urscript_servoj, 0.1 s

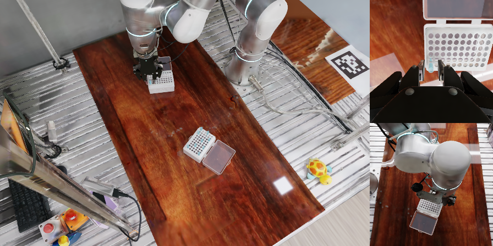R joints 2 -12 -3 137 2 59 108, 428 -116 74, -1 0 -100, -94 34 0, 23. Camera 633 541 1001, -23 -39 -89, -88 48 2
servoj([0.0393, -0.2170, -0.0548, 2.3835, 0.0351, 1.0246, 1.8766])
rq_move(194)

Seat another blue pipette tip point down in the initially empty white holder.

servoj([0.0417, -0.1984, -0.0544, 2.3824, 0.0244, 1.0149, 1.8792])
rq_move(195)
